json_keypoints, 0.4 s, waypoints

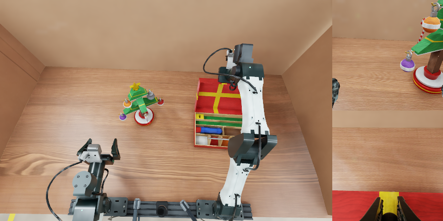R 562 -280 226, 57 -1 -82, -3 -100 0, 17. L 243 254 184, 99 2 -10, 2 -100 2, 94. Camera 54 -19 862, 45 2 -89, 3 -100 -1
{"right": {"points": [493.5, -278.5, 324.6, 562.2, -262.1, 225.9, 561.1, -298.6, 225.8]}, "left": {"points": [123.2, 251.1, 196.4, 243.9, 196.5, 185.1, 241.2, 310.7, 182.9]}}

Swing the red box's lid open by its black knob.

{"right": {"points": [494.9, -278.6, 323.7, 563.7, -263.5, 225.1, 562.7, -297.3, 225.0]}, "left": {"points": [124.6, 249.9, 195.2, 245.5, 196.0, 183.2, 242.1, 310.1, 180.7]}}
